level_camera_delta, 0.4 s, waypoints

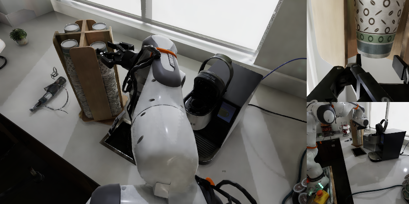R -189 429 662, -82 -3 57, -57 -1 -82, 55. Camera 866, 0 75 66, 100 0 0

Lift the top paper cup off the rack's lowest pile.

R490500509500500500501
